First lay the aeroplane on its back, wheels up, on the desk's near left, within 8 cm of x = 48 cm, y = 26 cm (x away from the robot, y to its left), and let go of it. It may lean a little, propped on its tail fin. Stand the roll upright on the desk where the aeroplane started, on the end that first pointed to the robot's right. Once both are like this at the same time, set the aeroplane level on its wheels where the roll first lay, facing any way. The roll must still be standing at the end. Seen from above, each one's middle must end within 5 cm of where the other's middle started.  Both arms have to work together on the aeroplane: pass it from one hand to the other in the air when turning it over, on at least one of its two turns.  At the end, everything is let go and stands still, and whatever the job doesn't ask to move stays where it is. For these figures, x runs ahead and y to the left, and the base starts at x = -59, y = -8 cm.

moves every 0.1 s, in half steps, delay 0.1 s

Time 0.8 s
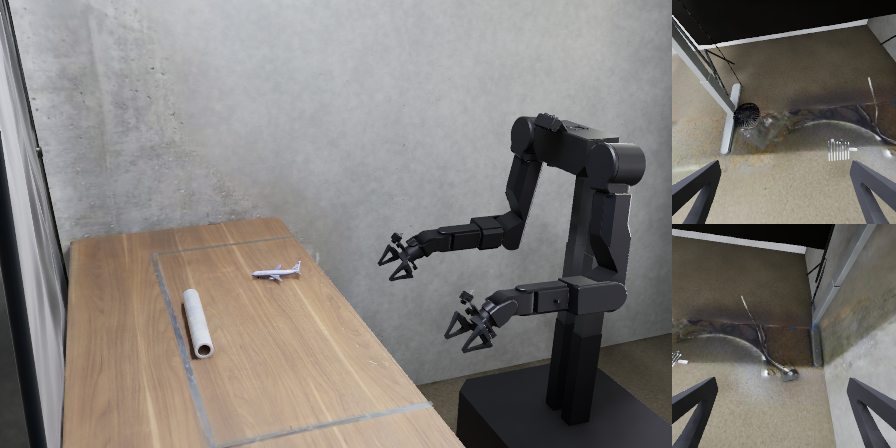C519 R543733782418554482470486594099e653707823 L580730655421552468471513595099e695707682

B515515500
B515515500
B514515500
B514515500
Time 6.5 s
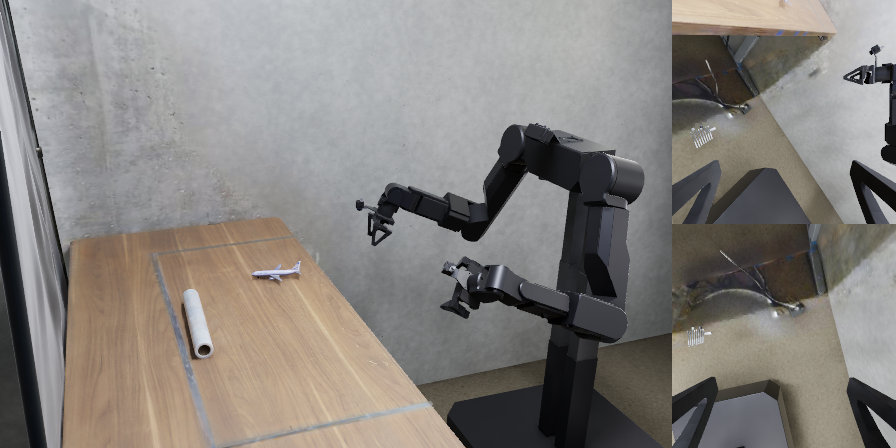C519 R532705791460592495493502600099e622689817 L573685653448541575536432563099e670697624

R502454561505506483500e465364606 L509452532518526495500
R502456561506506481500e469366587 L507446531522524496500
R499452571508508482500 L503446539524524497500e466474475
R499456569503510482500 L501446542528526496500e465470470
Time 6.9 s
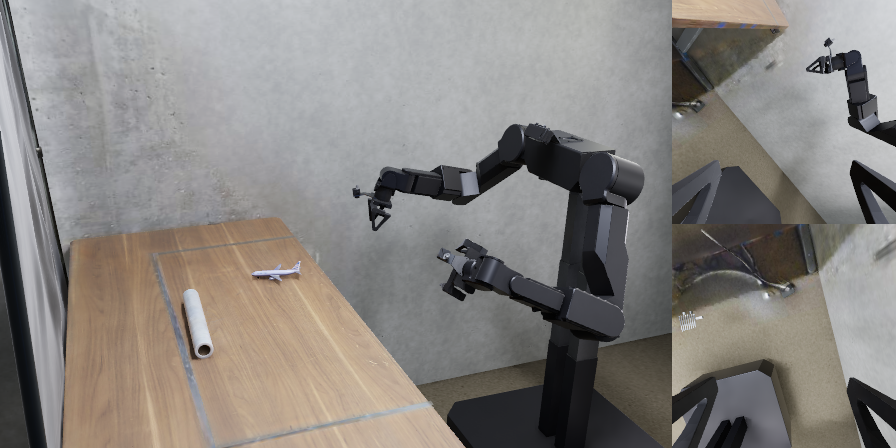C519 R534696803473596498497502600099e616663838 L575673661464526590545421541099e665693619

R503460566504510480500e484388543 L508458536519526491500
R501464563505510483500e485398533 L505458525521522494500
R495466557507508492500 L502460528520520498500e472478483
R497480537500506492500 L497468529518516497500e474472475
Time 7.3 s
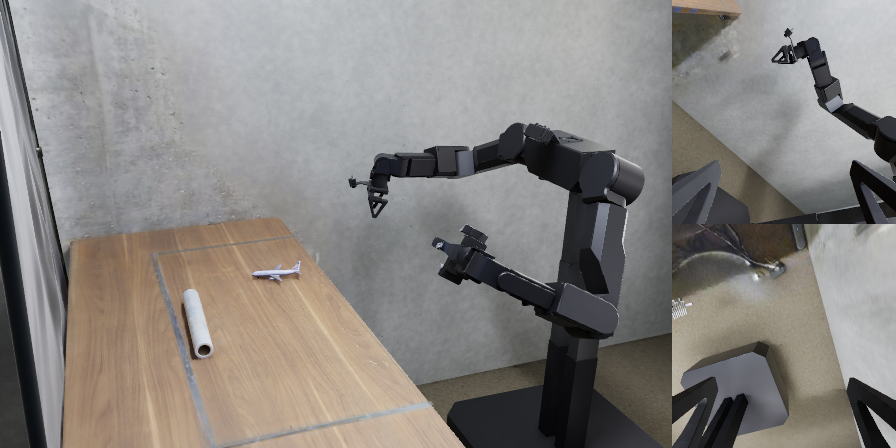C519 R535689814485599500503500600099e613644846 L578663668481510598548414518099e660689616

R501494517500504494500e494460506 L500490515503510497500
R497488522503504497500 L497490501503506497500
R497482522503504497500 L498486506508506496500e489478480
R497488516 L497482510507508498500e486476477
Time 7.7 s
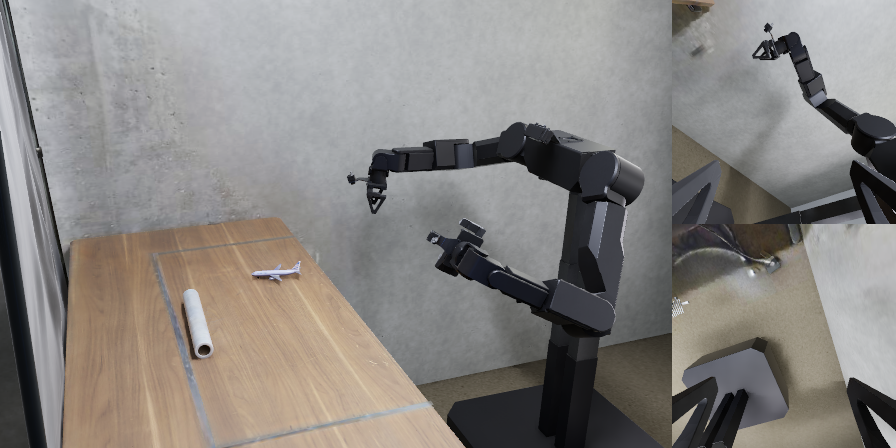C519 R535688817489599501505500600099e612638847 L578659672489501599547412507099e657687614

R498490514499502497500e494460505 L500494506501508498500
R499490516499502496500e494452506 L499488504504506499500
R496484526507504498500 L499492504
R495490517 L496490505504504499500e490488491
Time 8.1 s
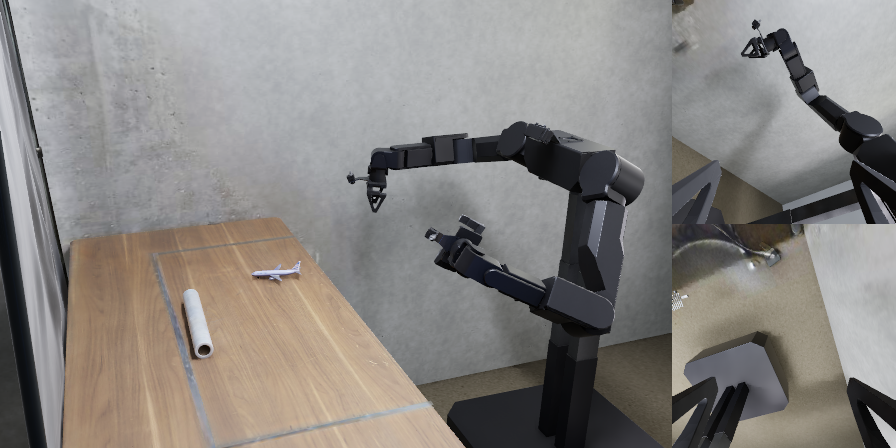C519 R536686819492600500505500600099e611633848 L579657674493498600547411502099e655684612

R499494510501502498500 L497488510507506498500e488488492
R498494512e495468503 L496494507
R497494510e495468503 L496498499
R499490516 L497498497
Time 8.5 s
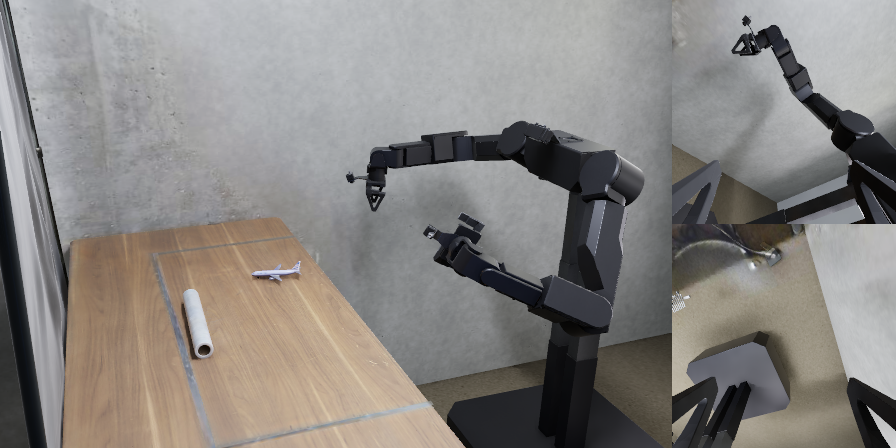C519 R536686819494600499505501600099e611630848 L579655675496495600546411497099e654683611

R497494510 L497498497
R494494505 L497498497
R494494505 L497498497
R496494505 L497500497
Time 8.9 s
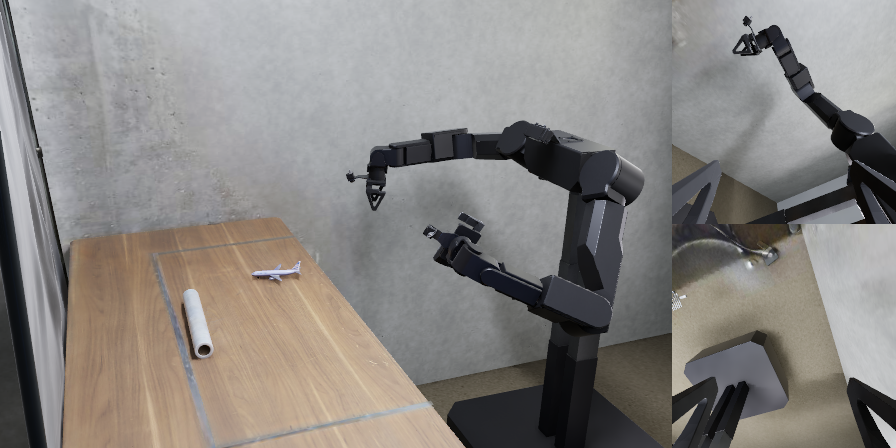C519 R536686820493600500506500600099e611628848 L579655675497495600546411497099e654683611

R499496504 L497502497
R499498504
R499498504
hold
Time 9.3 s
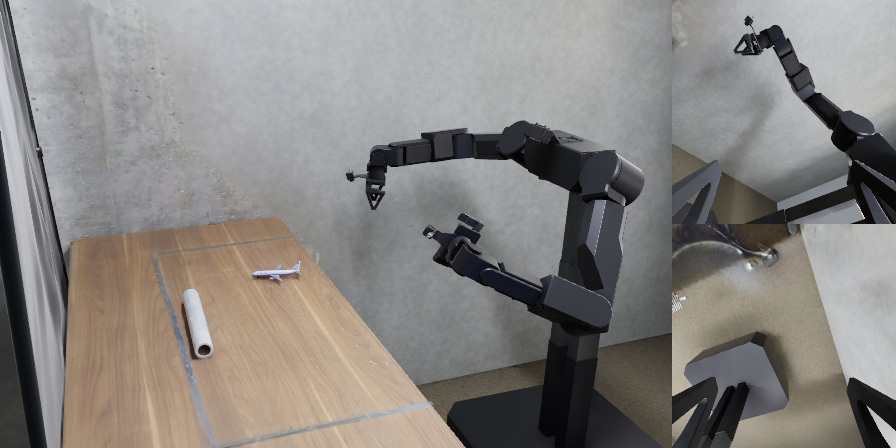C519 R535685820493600501506500600099e611628848 L578655675496495600546411497099e653683611

hold
B506503501
B511505502
B515507503
B518509504
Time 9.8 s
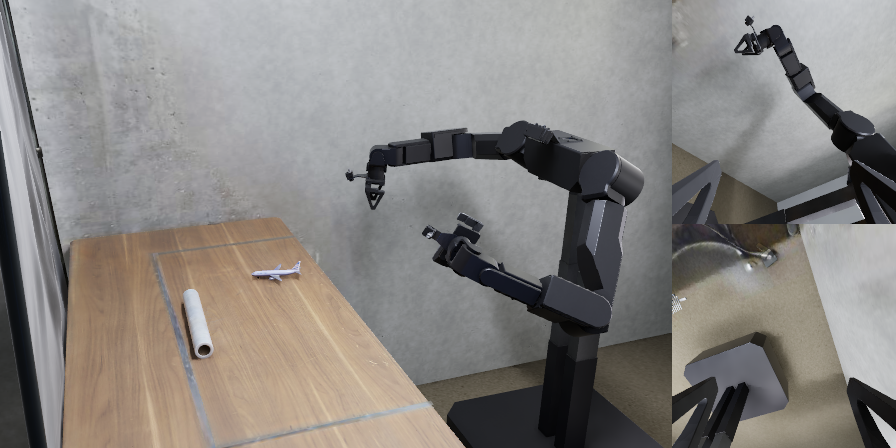C519 R535685820493600501506500600099e610628848 L578655674496495600546411497099e653683610

B519510505
B519510505
B519510504
B519509504
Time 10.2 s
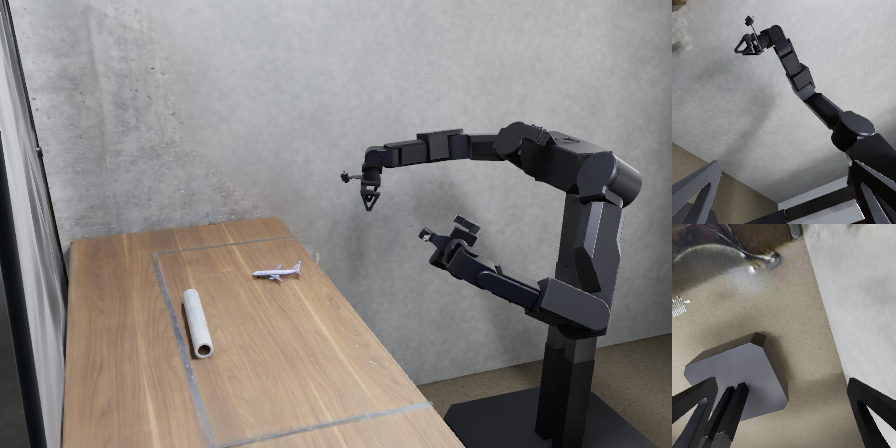C519 R530685815493600501506500600099e606628844 L575655670495495600546411498099e650683607

B519509504
B519509504
B519509504
B519509504
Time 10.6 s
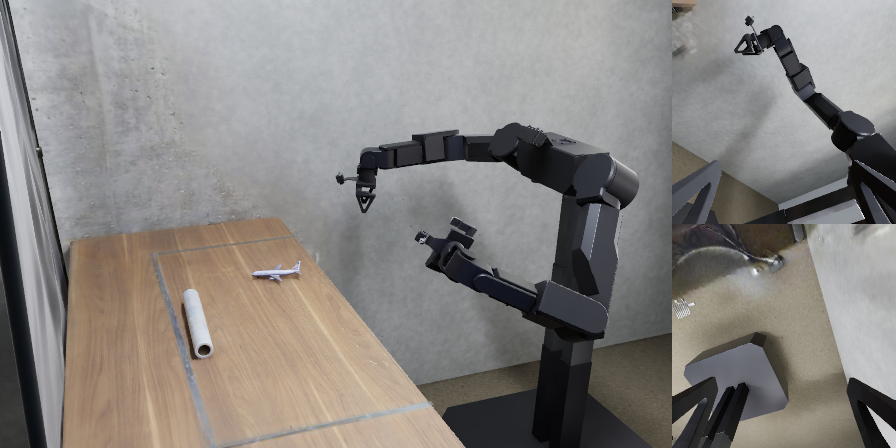C519 R526685811493600501505500600099e601628840 L572655666495495600546411498099e648683603

B519509504
B519510504
B519510504
B519510504
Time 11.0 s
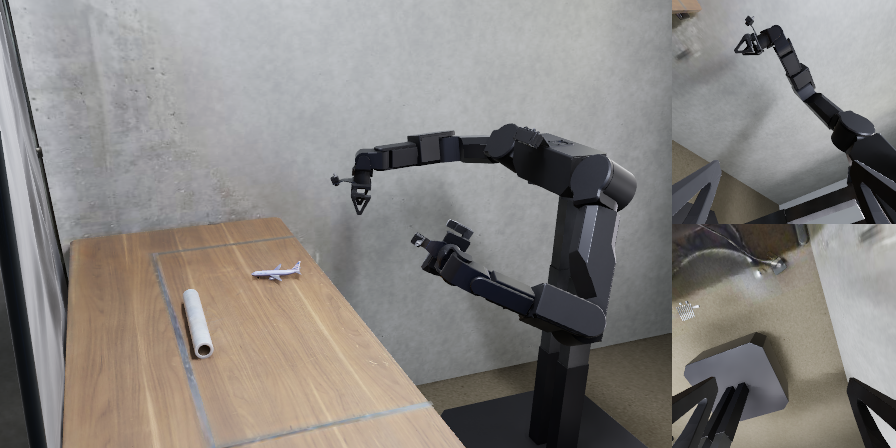C519 R522685806493600501504500600099e596628836 L568655661494495600546411499099e645683599

B519510504
B519509505
B519509504
B519509504
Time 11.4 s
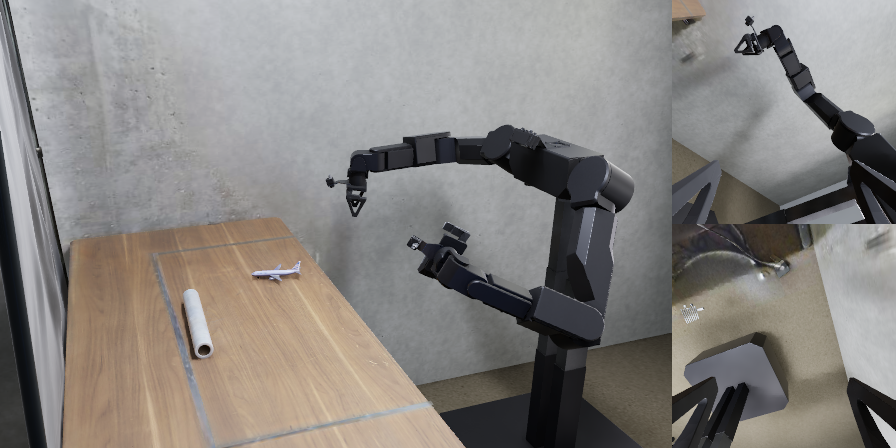C519 R517685801493600501503500600099e592628831 L565655657493495600546411499099e642683595

B519509504
B519509504
B519510504
B519510504
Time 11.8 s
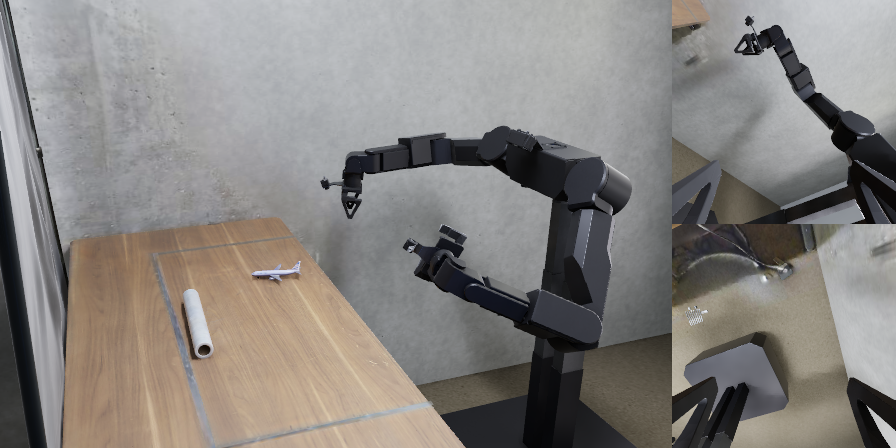C519 R513685796493600500502500600099e588628827 L562655653492495600546411499099e640683591

B519510505
B519509505
B519509504
B519509504
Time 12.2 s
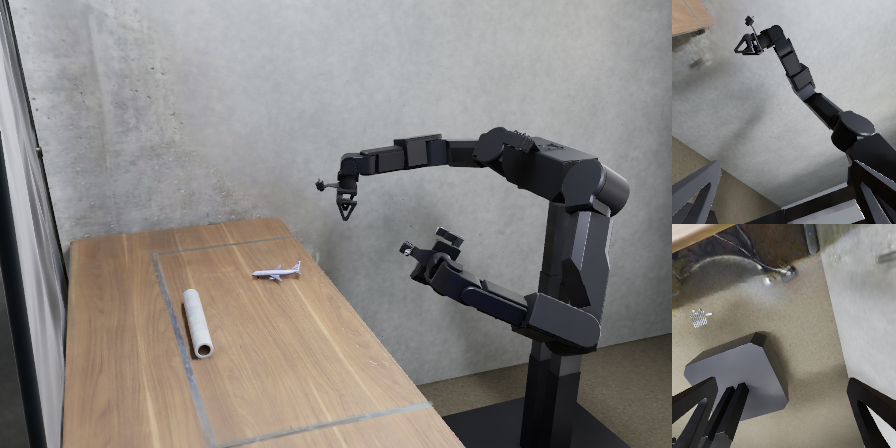C519 R509685791493600500501500600099e583628823 L559655648491495599546411500099e638683588

B519509504
B519509504
B519509504
B518510504
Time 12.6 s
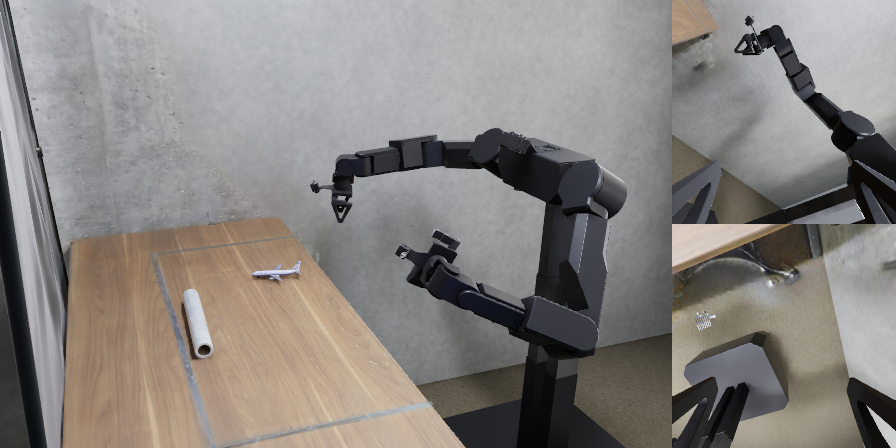C519 R505685787493600500501500600099e579628818 L556655643490495599546411500099e635683584

B518510504
B518510504
B519509504
B519509504
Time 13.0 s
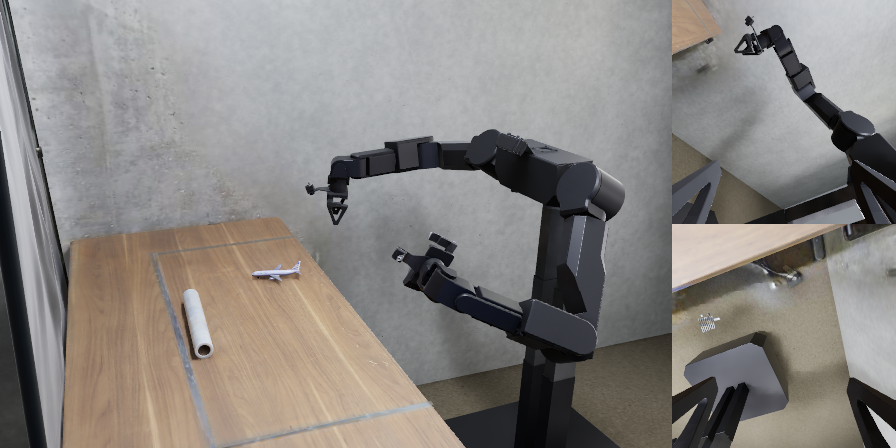C519 R501685782493600500500500600099e575628814 L554655639490495599546411500099e633683580

B519509505
B519509505
B519509504
B519509504
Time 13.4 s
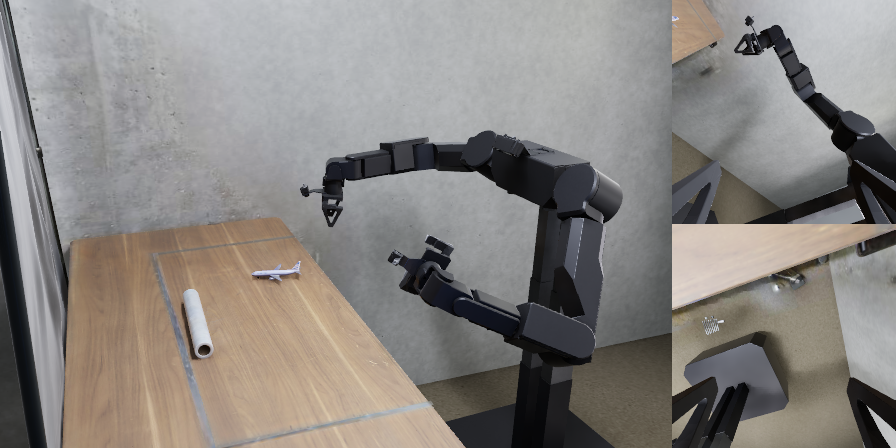C519 R497685777493600500499500600099e570628810 L551655634489495599546411501099e630683576

B519509504
B519510504
B519510504
B519510504
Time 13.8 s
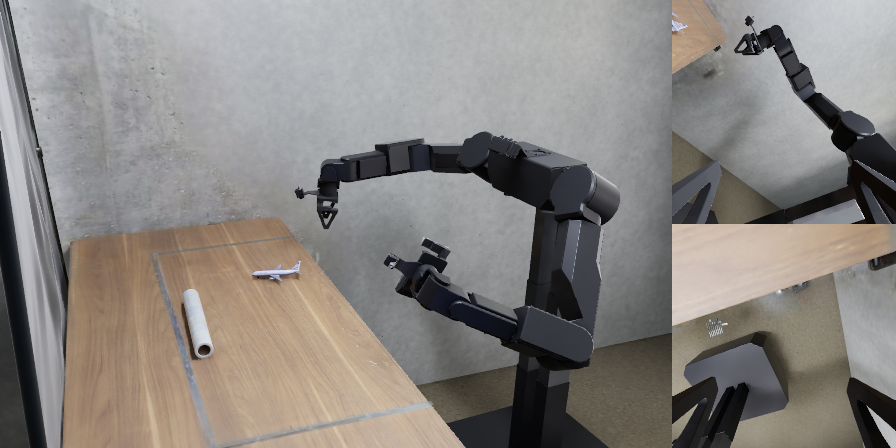C519 R493685772493600500498500600099e566628805 L548655630488495599546411501099e628683572

B519509504
B519509504
B519509504
B519509504
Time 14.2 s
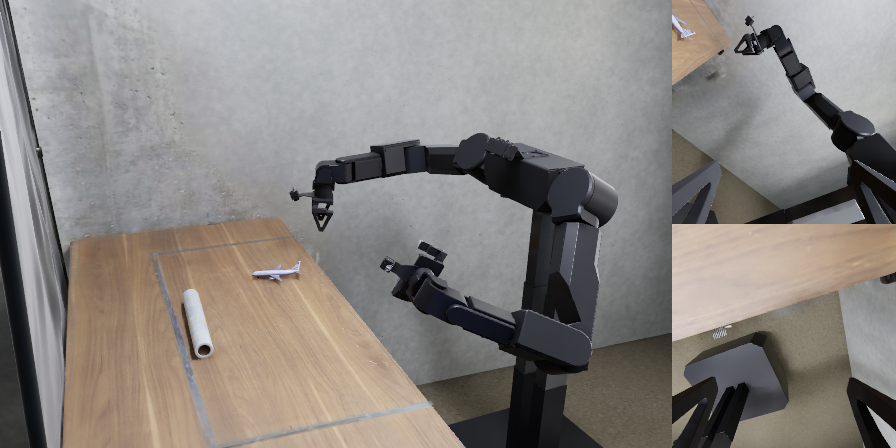C519 R489685767493600500497500600099e562628801 L545655625487495599546411502099e626683568

B519509504
B519509504
B519510505
B519510505
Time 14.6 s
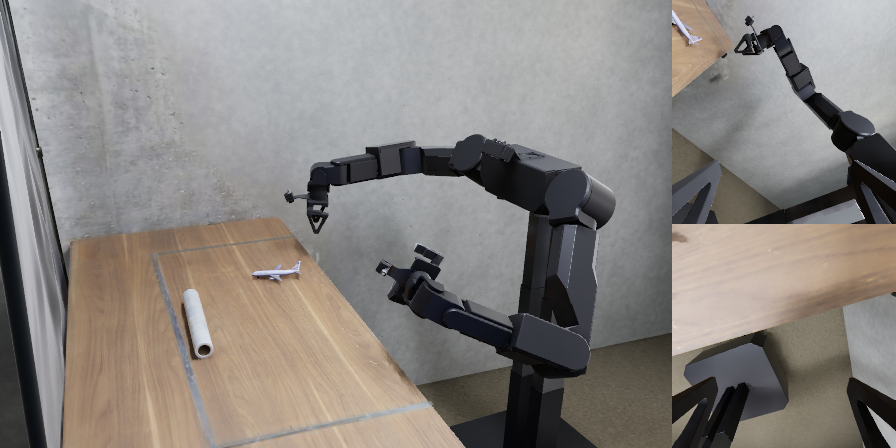C519 R485685762493600500497500600099e558628796 L542655621486495599546411502099e623683564

B519510504
B519509504
B519509504
B519509504
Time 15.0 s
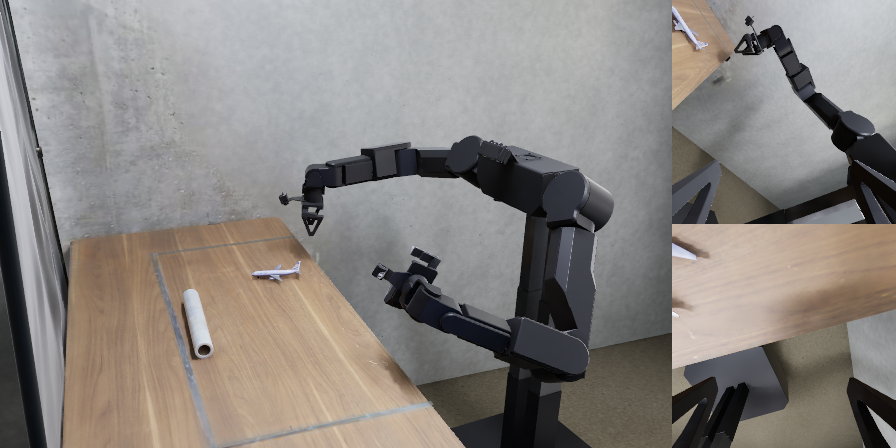C519 R481685756493600500496500600099e553628792 L540655616486495599546411502099e621683560

B519509504
B519509504
B519509504
B519509504
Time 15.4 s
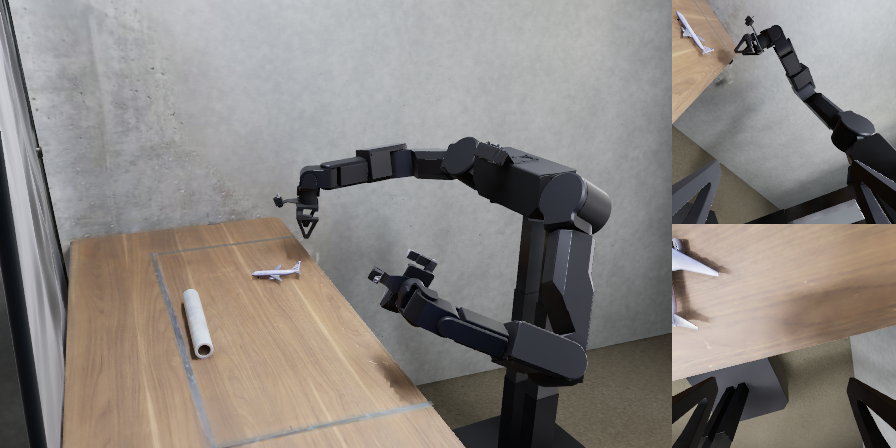C519 R477685751493600500495500600099e549628787 L537655611485495599546411503099e619683556

B519509504
B519510504
B519510504
B519510504
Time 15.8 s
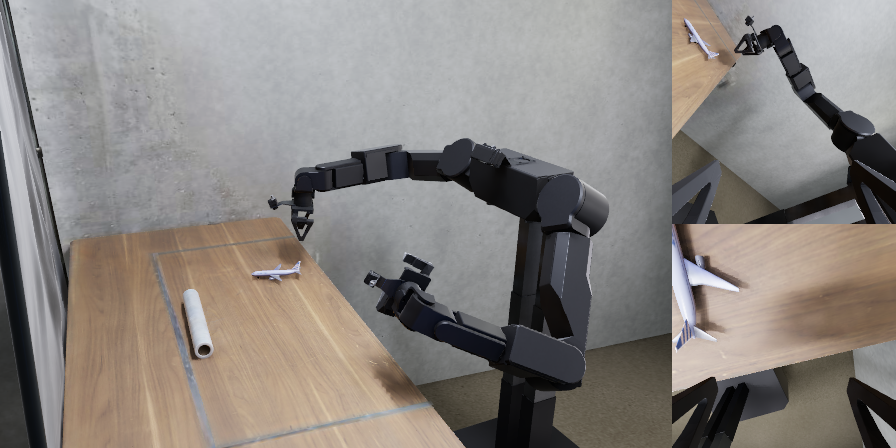C519 R474685746493600500494500600099e545628783 L535655607484495599546411503099e617683552

B519509504
B519509504
B519509504
B519509504
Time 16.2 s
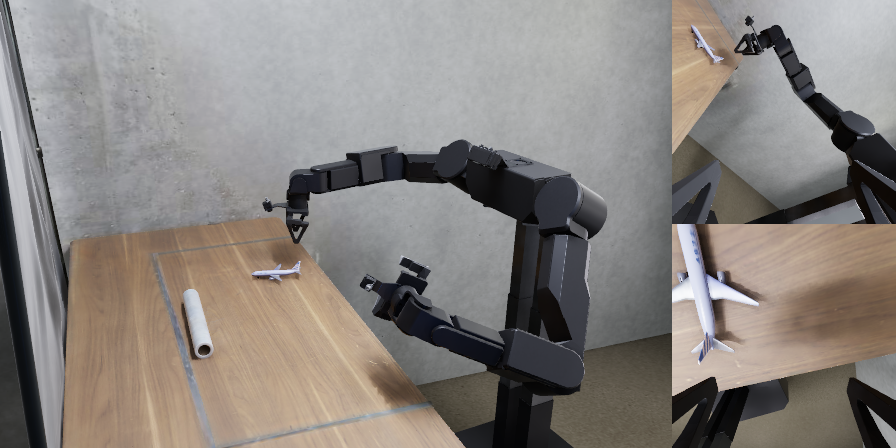C519 R470685741493600500493500600099e541628778 L532655602483495598546411503099e615683548

B519509505
B519509505
B519509504
B519509504
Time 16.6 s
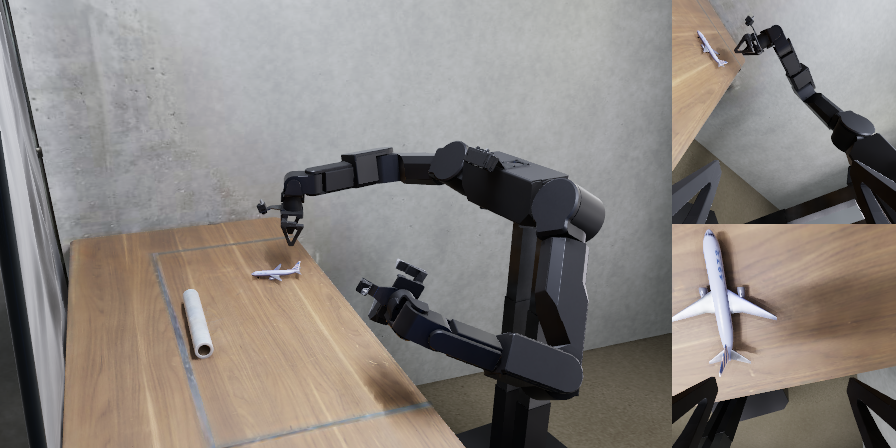C519 R466685735493600500492500600099e537628773 L529655597482495598546411504099e613683544

B519509504
B519510504
B519510504
B519510504
